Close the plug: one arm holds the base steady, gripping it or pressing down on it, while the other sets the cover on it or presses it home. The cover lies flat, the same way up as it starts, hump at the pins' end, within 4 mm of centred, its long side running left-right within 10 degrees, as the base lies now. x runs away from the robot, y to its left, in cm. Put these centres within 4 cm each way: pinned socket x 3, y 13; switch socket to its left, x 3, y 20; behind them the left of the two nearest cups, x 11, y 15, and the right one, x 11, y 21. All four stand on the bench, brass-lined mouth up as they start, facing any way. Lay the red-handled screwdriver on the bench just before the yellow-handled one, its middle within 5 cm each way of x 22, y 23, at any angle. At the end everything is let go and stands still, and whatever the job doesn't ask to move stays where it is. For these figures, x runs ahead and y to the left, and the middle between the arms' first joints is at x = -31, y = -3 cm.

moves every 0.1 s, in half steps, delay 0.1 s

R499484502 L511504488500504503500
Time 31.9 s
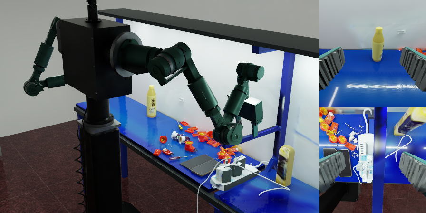C520 R595668629519597518560503420080e559647578 L446666804574538556560500420080e334645721

R499470502 L518508481499508504500
R485474524500490500500 L539518459501516508500
R473482545500480500500 L556526439501524513500
R460492562500472500500 L568530426501530516500e509522576
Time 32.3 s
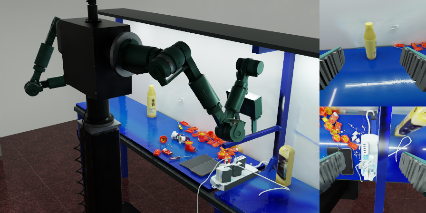C520 R592664632518597518564503423080e561645581 L453670796577542548552503415080e335646725

R451502575498466499500e505488531 L576532422503532517500e525528585
R454522578498460499493e500492520 L580532420501532516495
R463536575500456500493 L579532421500532517495
R476556564499458502493 L579532421502532518500
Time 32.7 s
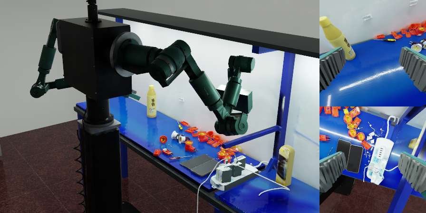C520 R582667649512597521585501448075e561643586 L472679776580554526525509404076e345653742

R485572556497460500495 L579530421503532517500
R495580548498462499495 L580530420501532516500
R501582540498464499500 L579530421501532516500
R503584537497464500495 L580530420501532516495
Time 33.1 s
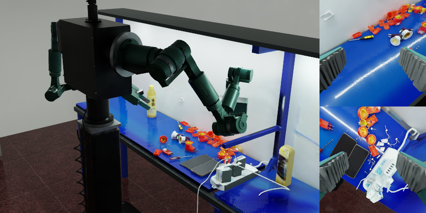C520 R581681660506597523596500472070e559644587 L487686759577563509501512401076e362659753

R505584538499466502500 L582530421501532516495
R505582538500466500495 L583530419500532517500
R505582538500466500500 L583528419500532517500
R504572535499470502500 L583528419501532516500
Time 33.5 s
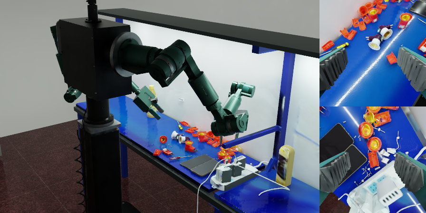C520 R582703668500598521600500503064e558644589 L506695739566574488471511405071e391659760

R504560532500474500500 L583528419499532514500
R501542523500482500500 L581528418498532516495
R499528514500490500500 L581528418500530517495
R500512507 L580526420501530516500
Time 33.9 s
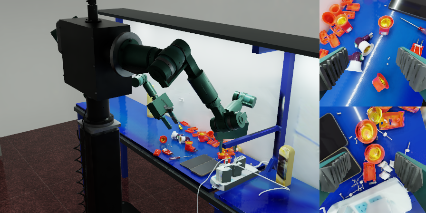C520 R583713672496598520599500517064e558643593 L521702723553581475449507414068e414654759

R499502504 L577524420499530514500
L558516440499522512500
L539506459500514507500
L526506474499508504500
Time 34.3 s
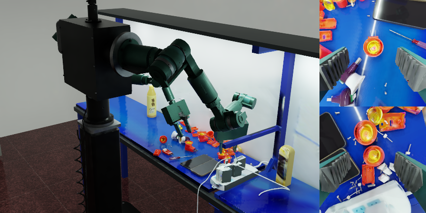C520 R583714673496598520598500518064e557643594 L535707709539586467433502426067e437642751

L518502481498504503500
L509500491e516484502
L502498497e506492509
hold
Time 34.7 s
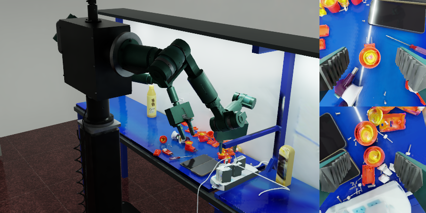C520 R583713673496598520598500518064e557643594 L538708705535586464430499429067e443637748

hold
hold
R504520501 L506520499497500498500
R509540501 L513542499495500494500
R504540501 L508540499
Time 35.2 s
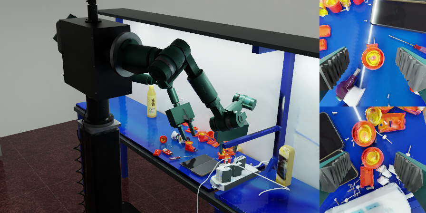C520 R584717673496598521598500519064e557643595 L540712707538585464430501429067e444636748

R500536500 L501536496
R500524500499500502461 L501524498500500500460
R500512500499500502461 L500510500500498500460
R498504499500500500471 L498502499500498500470e503496510
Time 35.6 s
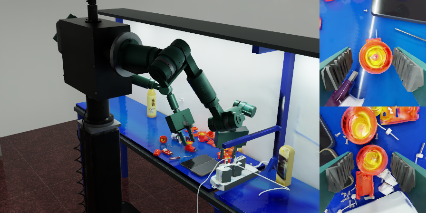C520 R584723673495598520598501519042e556644596 L540718706538585463430500428046e444636745

R500500500501500498482 L498502499500500500481e504494508
R501500498500500500489 L500500500500500500491
R501500498500500500489 L500500500500500500491
R500500500500500500489 L500500500500500500491
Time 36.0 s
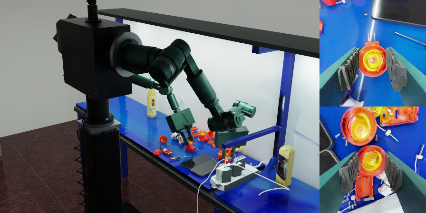C520 R584723673496598520598500519036e556643596 L540717705539584463430501428036e444636746

hold
R500472500 L500474500
R500444500 L500450500
R479432512 L483436513500498500490
R457428526500502500490 L465426521
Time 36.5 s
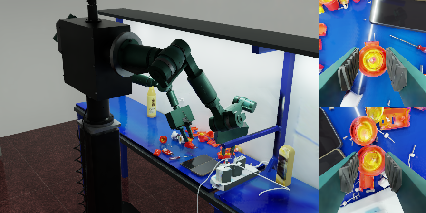C520 R582714674496598520598500518036e555643596 L539708705539584463431500428036e440638752

R427458543 L435458539502492501490
R407490557500504500490 L410492553502486501490
R398500560 L401504559502488501490
R398500560500502500490 L400506556500488500490
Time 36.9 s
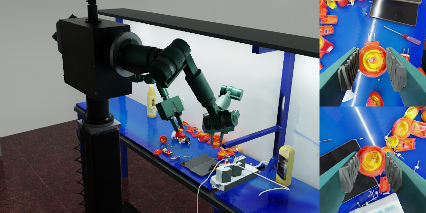C520 R564708685497598520599500515036e549644603 L522701715541585466436500423036e426646764

R397498561500504500490 L403506556500486500490
R397498561 L401504552499488502490
R397500561500502500490 L401504555502488501490
R400500561500504500490 L401504555502486501490
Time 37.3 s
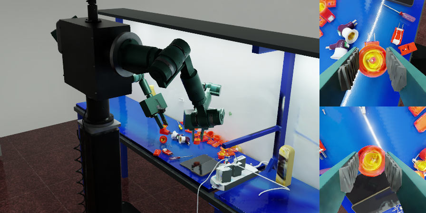C520 R542708698497598520599500512036e536644614 L501702726544585470444500417036e404653773

R405510557 L413520548500488500490
R410520553502502501490 L422534543500490500490
R448546531 L455554524500494503490
R480568510 L485570507
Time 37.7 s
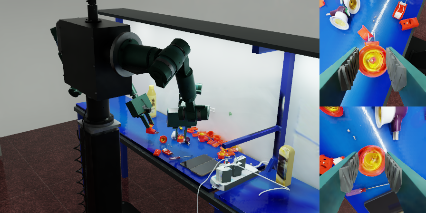C520 R526712708497598521599500511036e526643622 L486708735546585474451500413036e387655777

R499556502 L499552502
R498538499 L498534499
R498520499 L498518499
Re509496501
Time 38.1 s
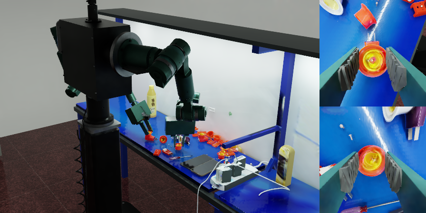C520 R525723708497598520599500510036e524643623 L486717736546585475451500413036e384656776

Re509496501
hold
hold
hold
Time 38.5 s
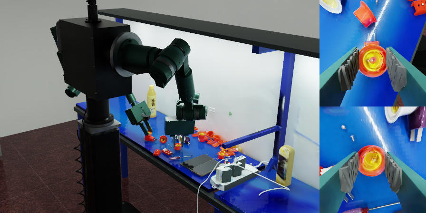C520 R524723708497598521599501511036e524642623 L486717736546585474451500413036e384656775

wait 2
R500482500500502500517 L500486500500500500517
R500464500500502500517 L500474500500500500517
R511438495500502500511 L513458492502498501511
R520420490498504499500 L522448486502496504500
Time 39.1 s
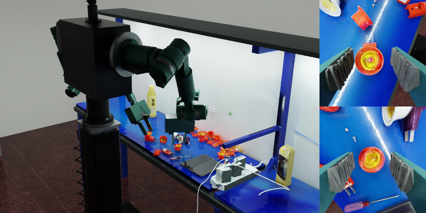C520 R525715707497598520600501509052e526643622 L485713735544586475451500413053e388656774

R559448473501516498500 L552466466503492510500
R595480457500526500500 L575488448506486516500
R610498446498530499506e556510457 L583492439507486517506
R611500449500530500506e554508455 L585494440508488516506
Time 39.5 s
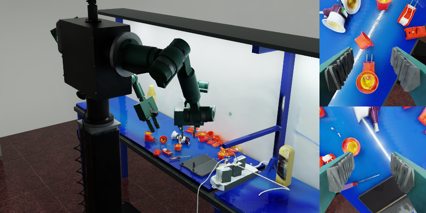C520 R539708701501598521600500496054e533644617 L497709727538590481459498409055e404655766

R612502447500528500505 L584500442508486516505
R610502446500530500500 L582502441506486516500
R606514448498530499500 L578510443506488516500
R603526453498528499500 L572520448507488515500
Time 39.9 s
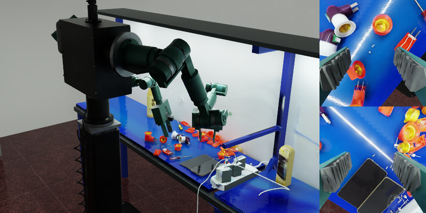C520 R566708689506598520596500471061e543645608 L516711714526596491470499405061e431646748

R576526463500522500500 L554518460505490511500
R553524474500516500500 L538514471504494508500
R527514487500508500500 L519506487e533466482
R504504498 L507498497e513488507
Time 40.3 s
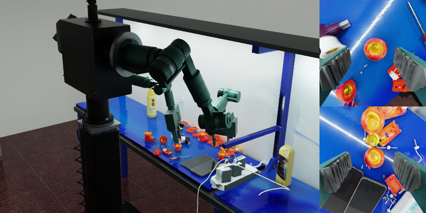C520 R578713684509598519591500460061e547645605 L524714708520598495475500403061e444636737

hold
hold
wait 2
R500520497 L499520502
R499540494 L498542503
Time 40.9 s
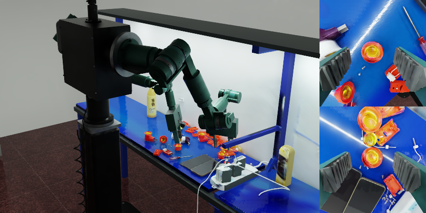C520 R578714684509598519591500459061e547645604 L525715707520598495475500403061e445635737

R498542496 L497542500
R498536499 L498536499
R500522500500500500463 L501522498499500502462e507492500
R500510500500500500463 L500508497499500502462e509492509
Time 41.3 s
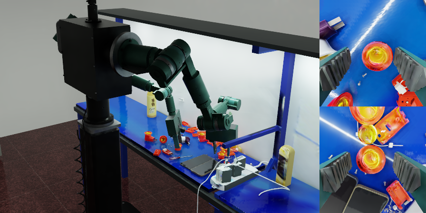C520 R578722683509598519591500459056e546646604 L525723708520598495475500403057e445634735

R500504500500498500473 L499502502500498500472
R500500500500498500484 L502502501500500500483
R500500500500500500490 L500500500500500500489
R500500500500500500490 L500500500500500500489
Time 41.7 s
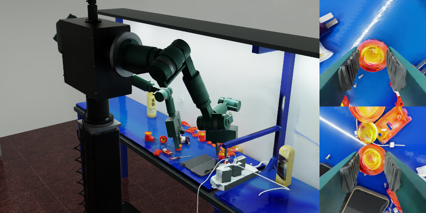C520 R578723683509598519591500459035e545646604 L525723708520598494476499403036e446633735

R500500500500500500490 L500500500500500500489
hold
hold
hold
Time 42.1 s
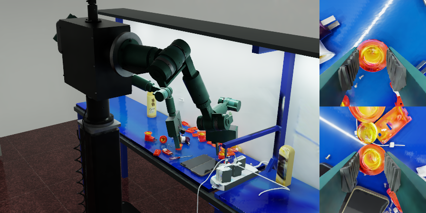C520 R578723683509598519591500459035e546646604 L525723708520598494476499403036e446634737

hold
R500472500 L500468500
R500446500 L500438500
R477434511500498500490 L482432532
R456426523500496500490 L464432560
R427456536500492500490 L451462593e459530608
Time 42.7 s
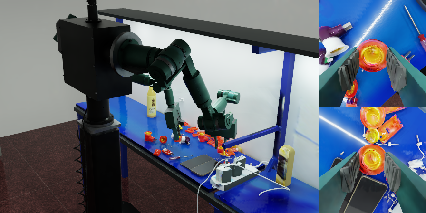C520 R573710684508598518592500460035e544646606 L521709713520598495475500403036e442636748

R404488547500490500490 L436494606e441534610
R395498553500490500490 L433504614
R393500553502488501490 L431504613
R395500550502488501490 L431504613
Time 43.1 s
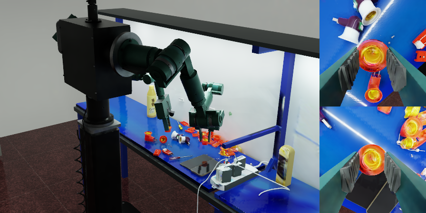C520 R552708695507598519595500468035e536645613 L508708736520598495475500403036e430642769

R395500550500490500490 L432502609
R403512549500490500490 L433508607
R411524545500490500490 L437514605e416510555
R447546526 L458548568e439516520
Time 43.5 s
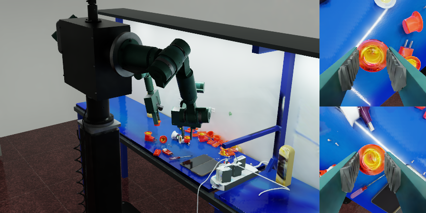C520 R534710704505598519597500474035e527644620 L495709757520598495475500403036e416645783

R483566510 L480578528
R499556502 L491566506
R498538499 L499544502
R500518500e511498498 L500520500
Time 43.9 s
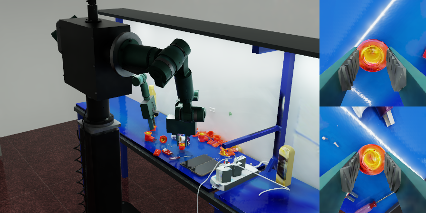C520 R529723706505598520597500475035e523644622 L490723763520598495476499403036e408648784

R500504500e512500497
hold
hold
hold
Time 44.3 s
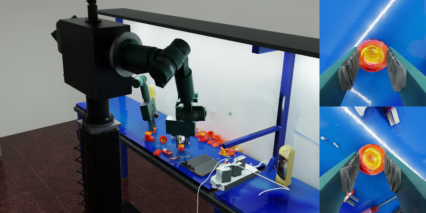C520 R529723707505598520597500476035e523643622 L490723764520598495476500403036e408648783

R500484500500500500517 L500484500500500500517
R500468500500500500517 L500468500500500500517
R500442493503500500510 L505440494501500498510
R501422486 L509418487
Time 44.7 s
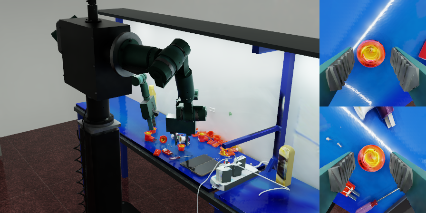C520 R529718706505598520597500475050e524644620 L490718762520598495475500403052e409647783

R499448443512500497500 L534446453500494497500
R499476406522502494500 L557478420498488496500
R500502380519502494500e523564344 L564490401499490494505
R500504384522500494500e522546339 L566496402499490494505
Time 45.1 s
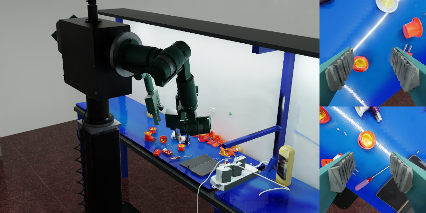C520 R529707693508595531597500474051e527653602 L499708751522597496482500402053e418646777

R501506382522500494500 L567498400499490494500e557500410
R499506378522500494500 L566498402499488494500e555496407
R499504381522502494500 L565498399499488494505
R499504381522502494500 L566500402499490494505
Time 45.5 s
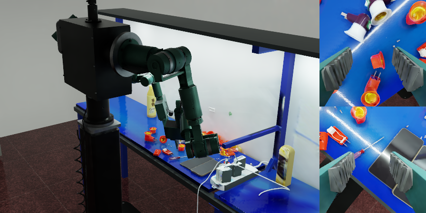C520 R528707665513586550597500474051e533657563 L515709728527596498492500400060e431645757

R498504393519500494500 L565510404499490494500
R499504403516500494500 L561522408499488494500
R499504433512500497500 L546522430501492496500
R508500454507496493500e595440485 L532520452500496497500
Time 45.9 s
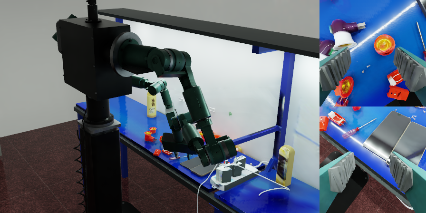C520 R529708646517578561596500472051e542648539 L527713709530595500500500400062e440639741

R502500480 L516512474e517480483
L503500492e509492504
hold
hold
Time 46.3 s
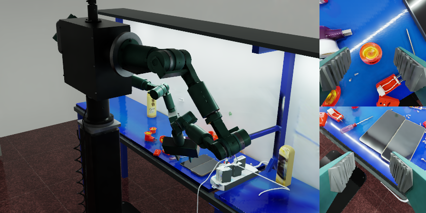C520 R528708643517577561596500473051e551642537 L529714705531595500500500400062e444636736

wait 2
L500522503502500504500
L500542507501500508500
L501538506
L501532498
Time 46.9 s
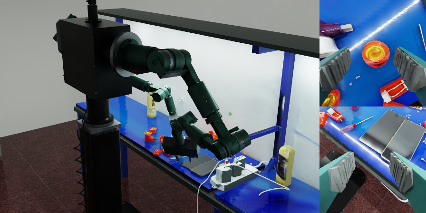C520 R528708643517577561596500473051e551642537 L529721708527596501501500400062e445634733

L500522497500500500462
L500510497500500500462e507492507
L500504500500500500472e506494509
L502500504500500500483
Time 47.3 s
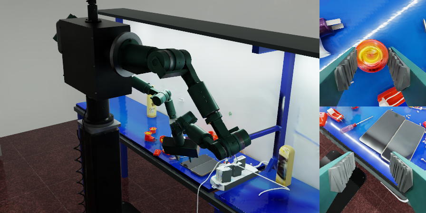C520 R528708643517577561596500473051e551642537 L529724706528596500501500400035e446633731

L500500500500500500489
L500500500500500500490
L500500500500500500490
L500466500
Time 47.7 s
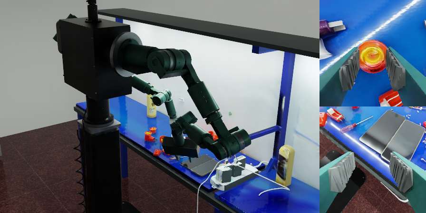C520 R528708643517577561596500473051e551642537 L529724706528596500501500400035e446633733

L500434500
L480430535500508500490
L459436564500516500490
L445466593501522498490
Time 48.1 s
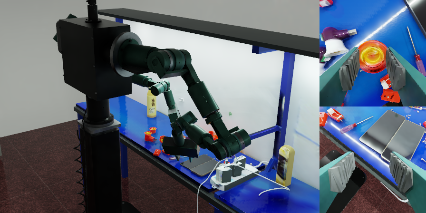C520 R528708643517577561596500473051e551642537 L527710710528596499496500400035e444635745

L430496607500528500490e438530630
L425504614502528501490e432520626
L428502613502528501490
L429508609499526502490
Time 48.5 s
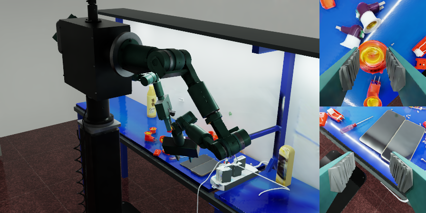C520 R528708643517577561596500473051e551642537 L510708735527596493471501404035e430641773

L430514605499526502490
L454546570500516500490
L481576533500506500490e462522498
L491566509e480522480
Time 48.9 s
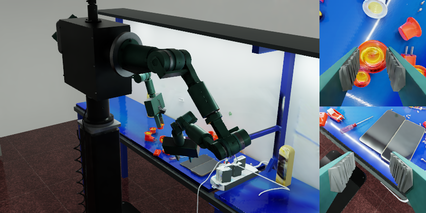C520 R528708643517577561596500473051e551642537 L501715751526596489460500408035e418642786

L496548499
L498522499
L500504500
hold
